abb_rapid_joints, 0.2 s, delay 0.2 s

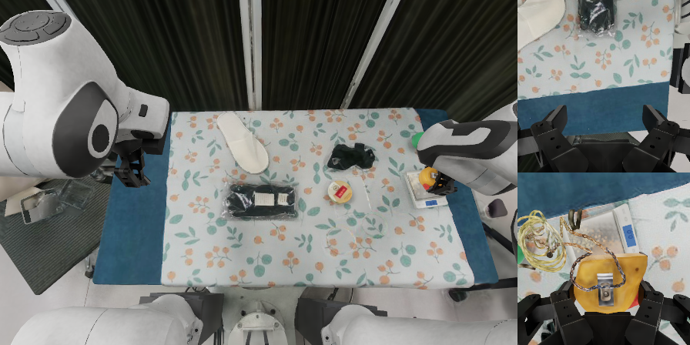R joints -11 8 -16 -144 5 153 20, 422 -473 108, 3 -1 -100, -99 11 -3, 64. L joints 1 -41 0 -152 0 112 46, 332 257 327, 0 0 -100, -100 1 0, 85. Camera 93 13 857, 39 2 -92, 5 -100 0
T_ROB_R: MoveAbsJ [-10.9,8.1,-16.3,-143.5,5.0,152.8,20.1], vmax, fine, tool0;
T_ROB_R: g_MoveTo 64.0;
T_ROB_L: MoveAbsJ [0.8,-40.7,0.0,-152.4,0.4,111.8,46.0], vmax, fine, tool0;
T_ROB_L: g_MoveTo 84.9;

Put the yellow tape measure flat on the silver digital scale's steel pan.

T_ROB_R: MoveAbsJ [-13.3,16.1,-16.0,-135.5,8.8,150.4,14.7], vmax, fine, tool0;
T_ROB_R: g_MoveTo 24.0;
